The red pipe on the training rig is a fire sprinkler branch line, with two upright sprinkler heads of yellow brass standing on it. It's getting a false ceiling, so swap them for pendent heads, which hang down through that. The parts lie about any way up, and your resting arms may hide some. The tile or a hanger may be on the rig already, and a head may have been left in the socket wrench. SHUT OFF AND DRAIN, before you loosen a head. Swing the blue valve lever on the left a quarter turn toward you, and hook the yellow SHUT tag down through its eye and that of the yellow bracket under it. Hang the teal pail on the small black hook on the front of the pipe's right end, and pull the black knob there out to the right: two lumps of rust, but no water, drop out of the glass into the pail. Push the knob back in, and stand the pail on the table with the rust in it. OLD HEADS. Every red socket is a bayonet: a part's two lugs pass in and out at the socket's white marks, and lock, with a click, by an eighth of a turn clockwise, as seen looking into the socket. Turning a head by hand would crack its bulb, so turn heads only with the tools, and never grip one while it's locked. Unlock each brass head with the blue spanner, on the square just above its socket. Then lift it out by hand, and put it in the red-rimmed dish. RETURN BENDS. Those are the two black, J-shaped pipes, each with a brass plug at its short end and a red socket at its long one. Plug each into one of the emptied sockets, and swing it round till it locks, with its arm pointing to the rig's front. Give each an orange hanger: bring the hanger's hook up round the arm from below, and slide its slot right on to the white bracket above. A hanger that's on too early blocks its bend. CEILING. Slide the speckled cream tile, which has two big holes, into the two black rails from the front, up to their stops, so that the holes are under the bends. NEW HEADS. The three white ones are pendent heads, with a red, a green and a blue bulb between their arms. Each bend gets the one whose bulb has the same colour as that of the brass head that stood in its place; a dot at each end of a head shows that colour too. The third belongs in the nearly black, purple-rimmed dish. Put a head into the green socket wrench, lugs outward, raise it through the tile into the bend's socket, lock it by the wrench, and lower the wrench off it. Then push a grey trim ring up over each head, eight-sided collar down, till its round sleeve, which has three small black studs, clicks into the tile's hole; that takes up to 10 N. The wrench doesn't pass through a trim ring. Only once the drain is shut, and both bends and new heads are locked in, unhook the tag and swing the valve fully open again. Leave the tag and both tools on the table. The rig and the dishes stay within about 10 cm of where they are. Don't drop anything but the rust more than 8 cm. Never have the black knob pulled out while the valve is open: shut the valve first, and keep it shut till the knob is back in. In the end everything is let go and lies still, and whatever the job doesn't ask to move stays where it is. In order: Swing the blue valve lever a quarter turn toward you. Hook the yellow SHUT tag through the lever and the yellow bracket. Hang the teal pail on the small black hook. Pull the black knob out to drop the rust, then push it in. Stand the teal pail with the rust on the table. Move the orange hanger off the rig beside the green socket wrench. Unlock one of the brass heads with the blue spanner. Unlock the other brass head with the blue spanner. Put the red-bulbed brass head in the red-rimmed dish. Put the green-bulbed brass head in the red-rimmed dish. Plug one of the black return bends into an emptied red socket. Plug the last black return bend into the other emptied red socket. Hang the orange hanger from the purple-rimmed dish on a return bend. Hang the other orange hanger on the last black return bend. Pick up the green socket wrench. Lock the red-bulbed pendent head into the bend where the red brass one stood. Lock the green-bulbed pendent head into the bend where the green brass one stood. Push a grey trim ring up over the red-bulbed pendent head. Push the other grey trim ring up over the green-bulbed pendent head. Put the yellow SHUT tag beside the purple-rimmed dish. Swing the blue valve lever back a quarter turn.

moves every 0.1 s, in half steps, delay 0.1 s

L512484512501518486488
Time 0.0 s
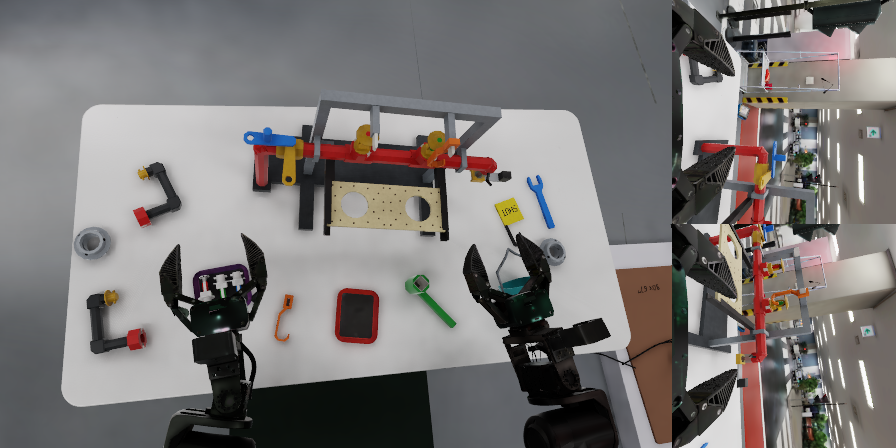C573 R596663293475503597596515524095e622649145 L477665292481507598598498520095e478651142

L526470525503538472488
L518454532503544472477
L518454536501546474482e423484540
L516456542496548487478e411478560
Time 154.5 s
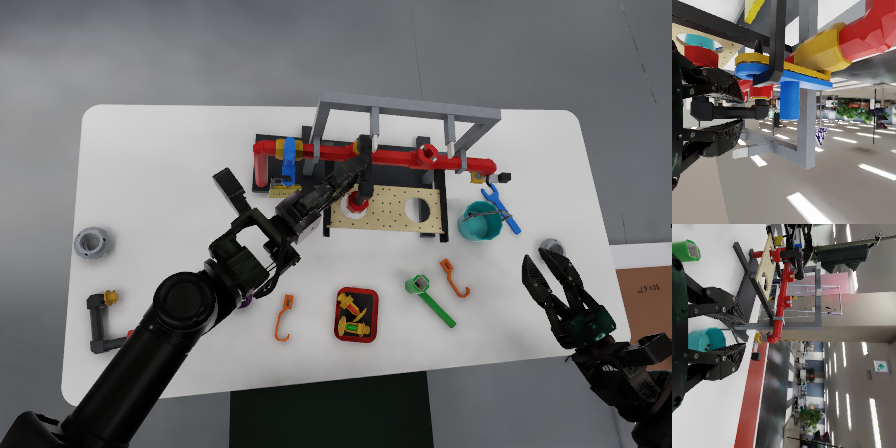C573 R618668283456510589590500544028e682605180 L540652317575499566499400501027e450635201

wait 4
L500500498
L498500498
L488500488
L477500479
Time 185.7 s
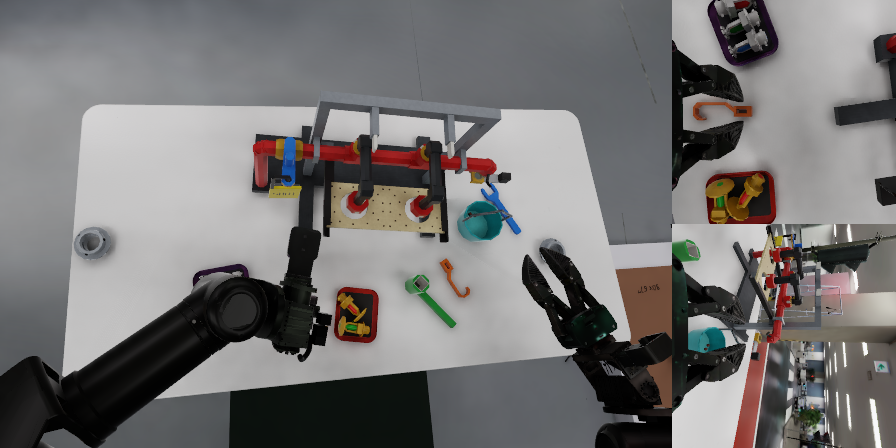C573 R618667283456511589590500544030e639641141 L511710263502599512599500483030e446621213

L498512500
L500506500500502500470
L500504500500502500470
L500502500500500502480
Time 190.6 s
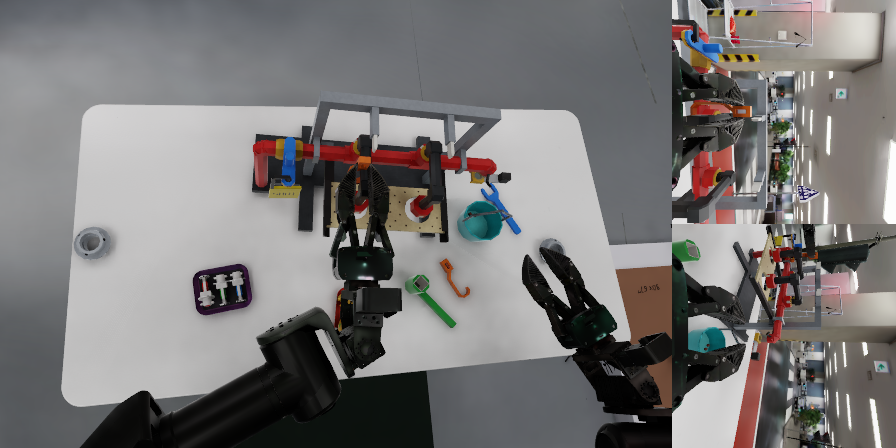C573 R618667283456511589590500544030e639641141 L535641310501489599600500498016e460643201

hold
hold
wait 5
L506498501
L512496502
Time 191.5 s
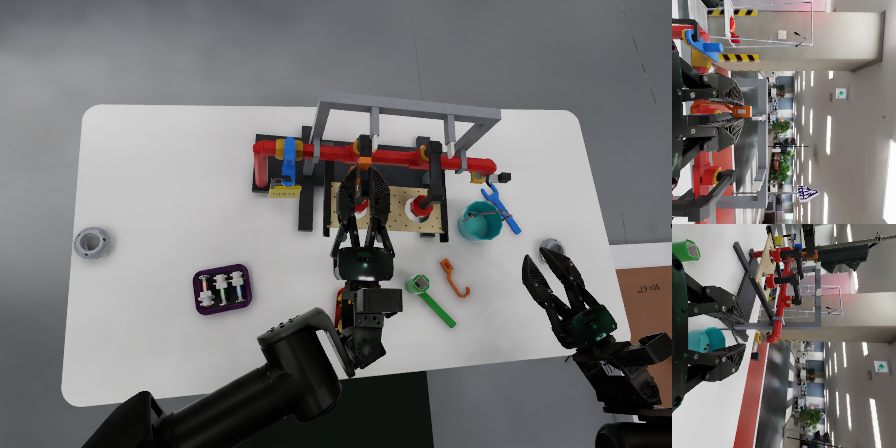C573 R618667283456511589590500544030e639641141 L535641310502489599600500498016e461644201

L512496502502500500490
L510494502
L512496500
L512494500502500500490
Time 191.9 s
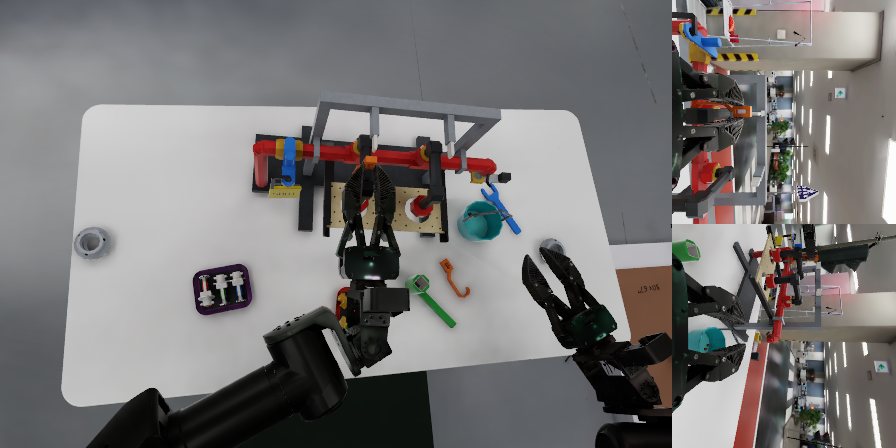C573 R618667283456511589590500544030e639641141 L538640311502488599600500498016e463644201

L508490500
L504488501
L502490500
L502488502
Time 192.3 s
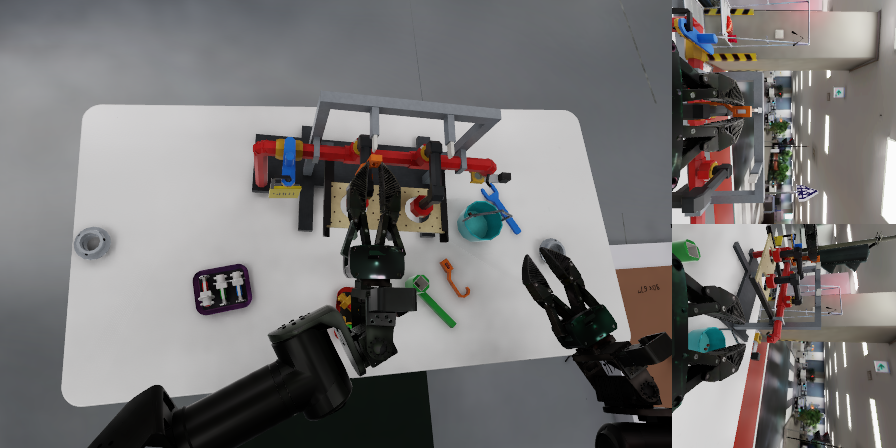C573 R618667283456511589590500544030e639641141 L539639311502487599600501498016e463644202

L499486504
L499486504
L499490506
L498494510
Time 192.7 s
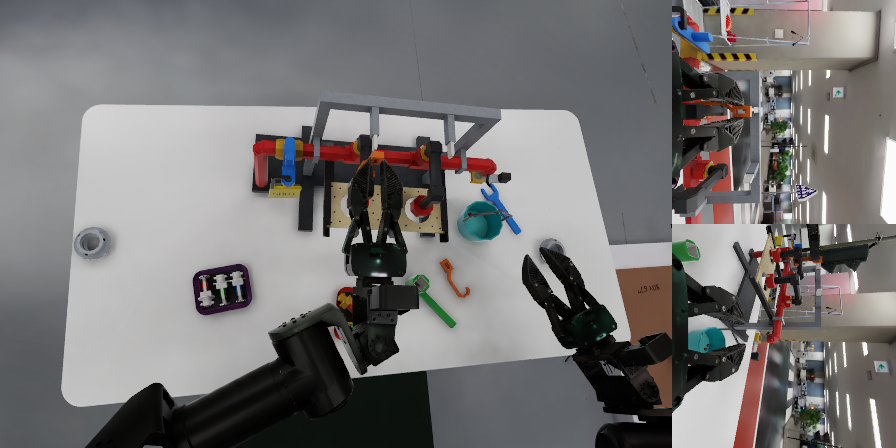C573 R618667283456511589590500544030e639641141 L539637311502487599600500498016e463644203

L500494512
L500498512
L500498512
L500500500
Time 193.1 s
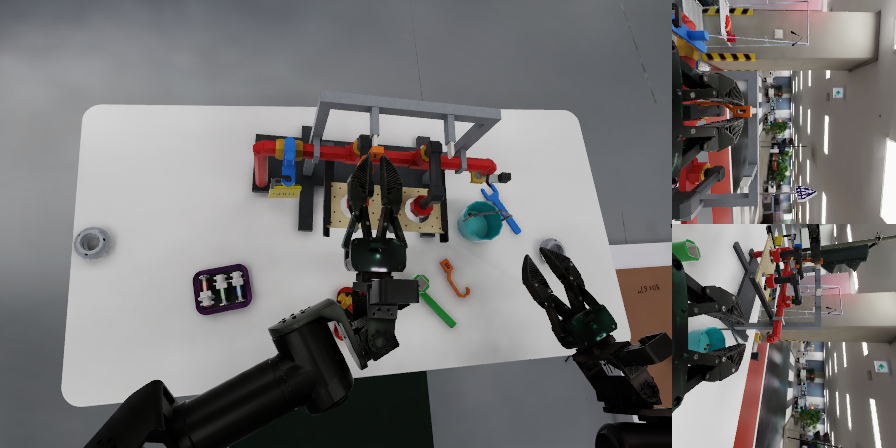C573 R618667283456511589590500544030e639641141 L539637313501487599600500499016e464644204

L500500500
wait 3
L500500498
L501500494
L500500500
L501498506
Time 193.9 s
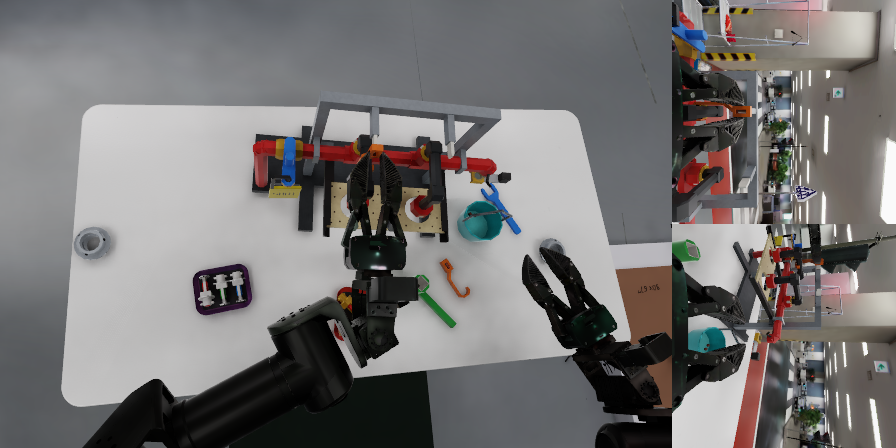C573 R618667283456511589590500544030e639641141 L539636313502487599600500498016e464644204

L500500510
L500500512
L502500513
L501500515
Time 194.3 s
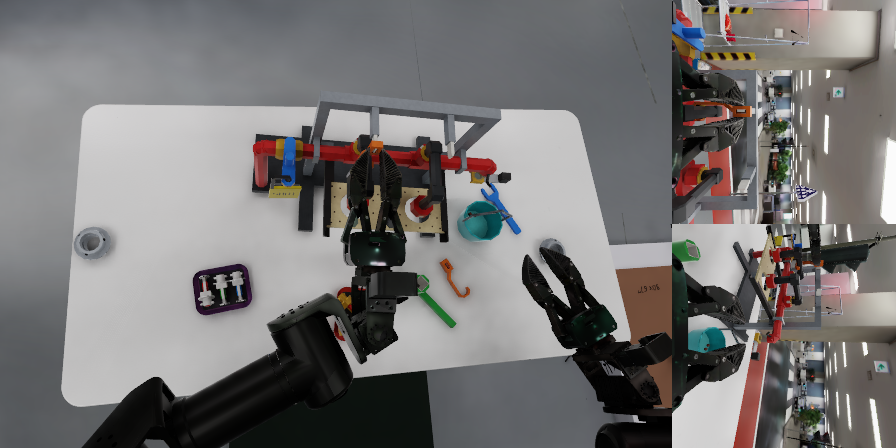C573 R618667283456511589590500544030e639641141 L539637315502487599600500498016e464643205

L501500515
L501500515
L501500515
L500500508
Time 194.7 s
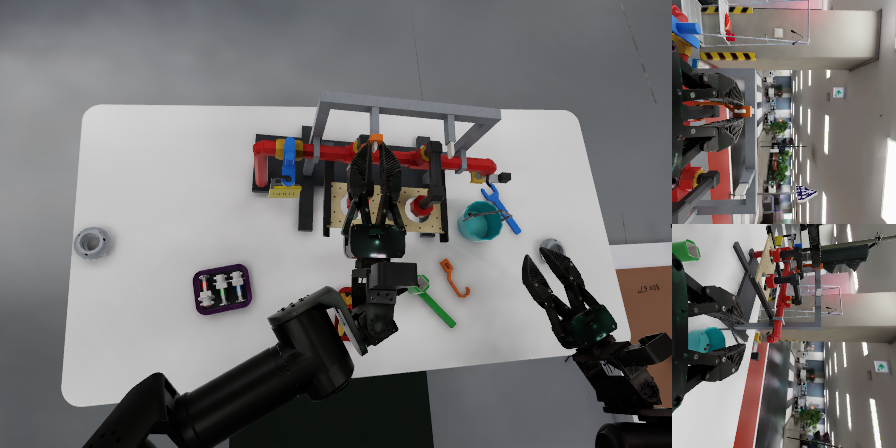C573 R618667283456511589590500544030e639641141 L539637318502487599600500498016e465643206

L500500500
hold
L500500498
L498500498
hold
R496486491484498519500 L498500498500500500514
R493474482470496539500 L498500498500500500514
R486466487465494534500 L499500496500500500511
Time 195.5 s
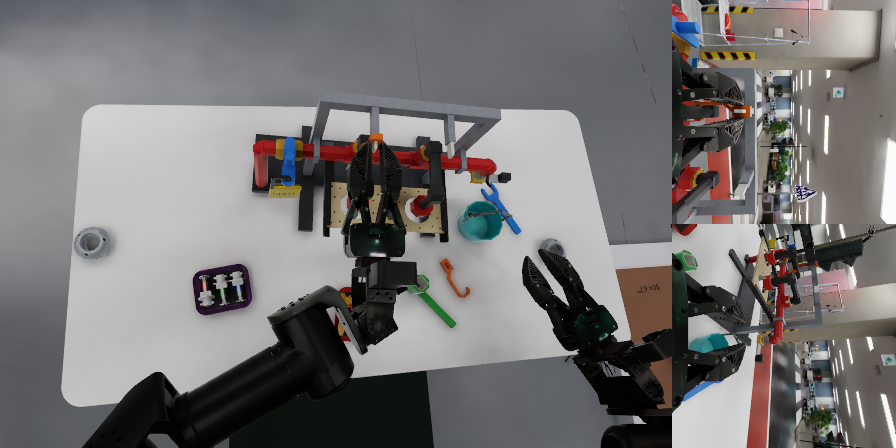C573 R618667282455514588589514544030e641640141 L539636318502487599600500498021e465643206

R483476493460494529500e554478516 L499500494500500500505
R471488511459492512500e568486550 L498502479
R465506524456488496500 L496506467
R452512540457484481500 L482514456498504502500
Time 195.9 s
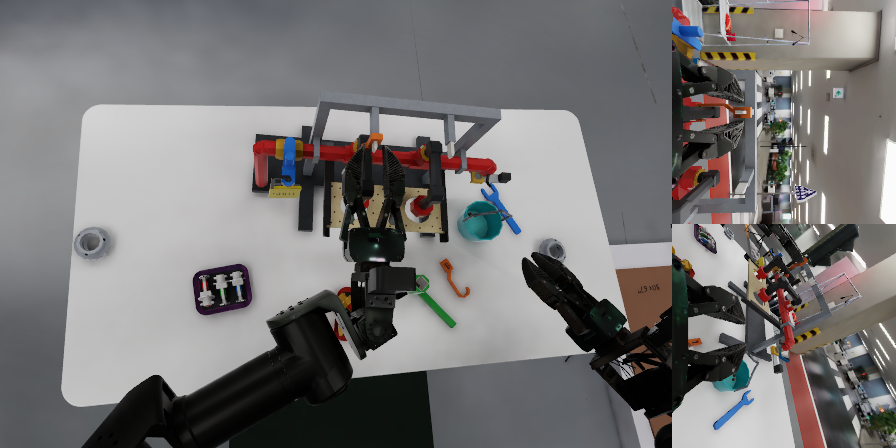C573 R613666281447533578582543537030e651637148 L538636315502487599600500498029e463643204

R449524551457482471500 L462518452496508501500
R451534544460480466500 L428524462491512502500
R457540534462478462500 L406528470489516502500
R465550514467476459500 L383532473489518504500
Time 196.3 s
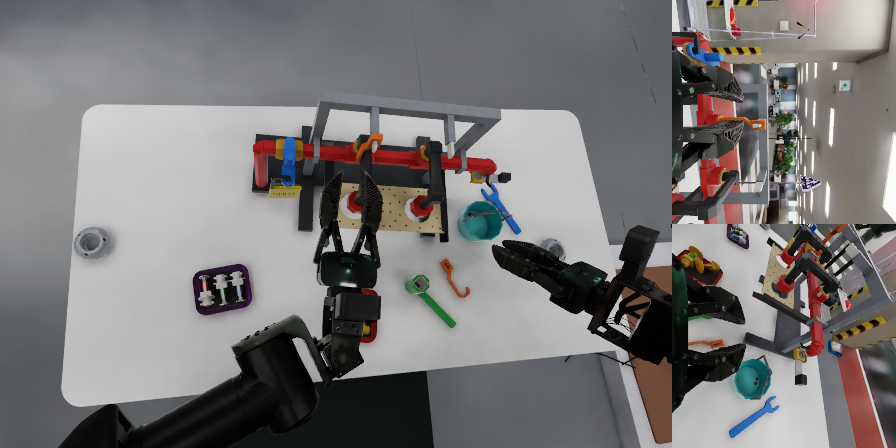C573 R604675287451568555587537532030e661637180 L528641307510492599600500490029e450637196

R471556501470474456500 L377540470487518504500
R477566483470474454500e492450627 L380550455487516504500e421414424
R480568478471472452500e485444619 L391556440489516504500e440418429
R495570473474476454500 L396572427487514506500
